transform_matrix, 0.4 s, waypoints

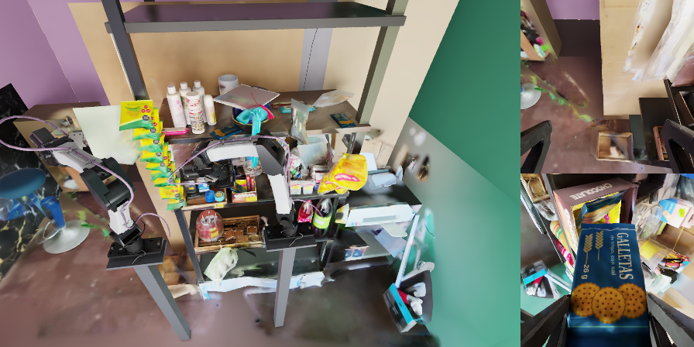R 189 -90 588, 53 -42 -74, 81 0 58, 59. L 273 470 692, 83 -2 -56, -1 -100 3, 90. Camera -606 -110 1281, 75 -10 -65, -13 -99 0
right matrix: 0.249 0.813 0.526 0.189 0.906 -0.004 -0.423 -0.090 -0.342 0.582 -0.738 0.588; gripper: 0.059
left matrix: 0.564 -0.006 0.826 0.273 0.019 -1.000 -0.020 0.470 0.826 0.027 -0.563 0.692; gripper: 0.090

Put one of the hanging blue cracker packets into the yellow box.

right matrix: 0.221 0.789 0.573 0.211 0.892 0.075 -0.447 -0.057 -0.395 0.610 -0.687 0.580; gripper: 0.058
left matrix: 0.563 -0.006 0.826 0.273 0.019 -1.000 -0.020 0.470 0.826 0.027 -0.563 0.692
